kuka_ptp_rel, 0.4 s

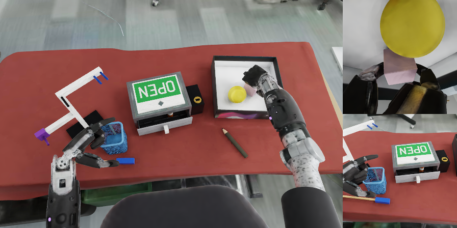R joints -63 -35 29 -23 89 -22 12, 545 -396 37, 37 -36 -86, 84 52 14, 39, tips 19 5 142, 21 70 146, 4 36 88, -12 31 84, -31 31 83. L joints -15 7 5 -96 -4 -11 -51, 346 119 174, -8 -100 5, 89 -5 45, 103, tips 10 -22 135, 11 109 141, 15 37 84, 30 31 80, 47 27 75. Camera 98 -6 766, 46 -7 -89, -16 -99 -1

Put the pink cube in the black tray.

R: PTP_REL {A1 0.00, A2 0.19, A3 -0.49, A4 -0.15, A5 0.73, A6 -0.13, A7 0.10}
R: GRIP(29.3)
